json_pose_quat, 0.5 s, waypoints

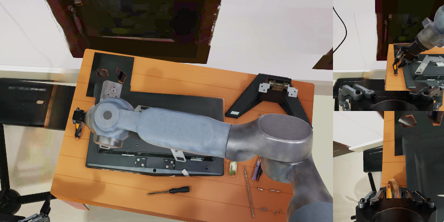R 496 230 20, 28 40 -87, -22 -86 -47, 27. L 292 327 188, 78 -22 -59, -25 -97 4, 103. Camera 153 29 1135, 29 -3 -96, -12 -99 0
{"right": {"position": [0.496, 0.230, 0.020], "rotation": [0.228, -0.956, 0.142, -0.115], "gripper": 0.027}, "left": {"position": [0.292, 0.327, 0.188], "rotation": [0.074, 0.885, -0.104, 0.447], "gripper": 0.103}}

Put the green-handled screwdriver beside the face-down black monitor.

{"right": {"position": [0.495, 0.233, 0.022], "rotation": [0.229, -0.956, 0.140, -0.116], "gripper": 0.033}}
